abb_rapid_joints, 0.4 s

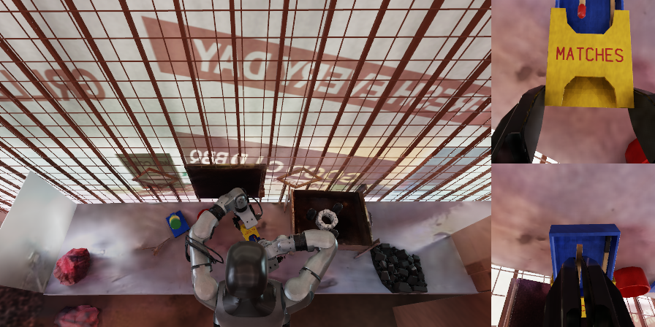R joints -96 -54 79 -42 -34 -17 74, 202 -27 118, 32 18 -93, -47 88 1, 3. L joints -105 33 -90 39 -30 -23 -92, 285 28 128, -32 -18 -93, -51 86 1, 60. Camera -89 0 1191, 54 3 -84, 4 -100 -2
T_ROB_R: MoveAbsJ [-95.6,-54.5,79.0,-42.2,-33.7,-17.5,74.1], vmax, fine, tool0;
T_ROB_R: g_MoveTo 2.7;
T_ROB_L: MoveAbsJ [-104.5,33.4,-89.8,39.4,-30.2,-22.7,-91.7], vmax, fine, tool0;
T_ROB_L: g_MoveTo 59.9;

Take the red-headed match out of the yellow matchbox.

T_ROB_R: MoveAbsJ [-93.6,-58.3,76.9,-41.8,-29.0,-12.7,73.7], vmax, fine, tool0;
T_ROB_R: g_MoveTo 0.0;
T_ROB_L: MoveAbsJ [-106.6,38.8,-96.8,37.5,-36.7,-21.8,-85.8], vmax, fine, tool0;
T_ROB_L: g_MoveTo 53.2;
